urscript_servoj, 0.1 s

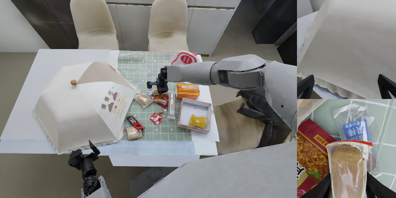R joints -45 -37 88 50 -22 -22 37, 572 -317 33, 5 13 -99, 92 -39 0, 45. L joints -27 5 1 -97 6 0 -1, 449 260 170, 94 2 -34, 2 -100 0, 89. Torso joints -42. Base. Head -32 64. Camera 181 20 964, 37 -23 -90, -53 -85 0
servoj([-0.7873, -0.6544, 1.5439, 0.8742, -0.3837, -0.3912, 0.6510]) # right
rq_move(128) # right
servoj([-0.4699, 0.0887, 0.0109, -1.6888, 0.0961, 0.0002, -0.0232]) # left
rq_move(3) # left
set_torso([-0.042])
set_base([0.000, 0.000, 0.0000])
set_head([-0.5524, 1.1224])

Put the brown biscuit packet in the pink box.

servoj([-0.7904, -0.6554, 1.5439, 0.8766, -0.3836, -0.3937, 0.6534]) # right
rq_move(255) # right
set_base([0.000, 0.000, 0.0003])
set_head([-0.5505, 1.1232])
